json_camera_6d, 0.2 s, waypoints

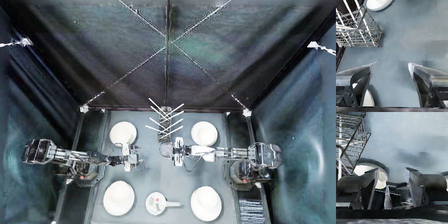R 2 229 1103, -61 18 78, -5 96 -26, 41. L -164 252 1138, 66 -1 75, 12 99 -9, 62. Camera 1248, 2 -45 -89
{"right": {"position": [0.002, 0.229, 1.103], "rotation": [0.793, 0.195, 0.577, -0.050, 0.965, -0.258], "gripper": 0.041}, "left": {"position": [-0.164, 0.252, 1.138], "rotation": [0.742, -0.149, -0.653, 0.121, 0.989, -0.087], "gripper": 0.062}}

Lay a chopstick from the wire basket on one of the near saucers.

{"right": {"position": [0.013, 0.206, 1.093], "rotation": [0.861, -0.188, 0.473, 0.173, 0.982, 0.076], "gripper": 0.040}, "left": {"position": [-0.164, 0.252, 1.138], "rotation": [0.742, -0.149, -0.653, 0.121, 0.989, -0.087], "gripper": 0.062}}
